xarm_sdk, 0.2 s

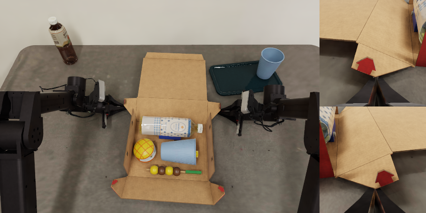R 464 -204 20, 28 87 -40, 96 -27 8, 0. L 484 141 16, 17 -90 -40, -99 -15 -8, 0. Camera 1 -4 718, 57 2 -82, 1 -100 -1
right.set_servo_cartesian([464.3, -204.1, 19.6, 168.8, -65.9, 84.4])
right.set_gripper_position(0)
left.set_servo_cartesian([483.9, 140.8, 16.0, -168.4, -65.8, -92.0])
left.set_gripper_position(0)

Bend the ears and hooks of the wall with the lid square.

right.set_servo_cartesian([457.9, -202.2, 35.7, 167.3, -65.1, 85.6])
left.set_servo_cartesian([477.2, 140.9, 34.3, -167.0, -65.2, -92.9])
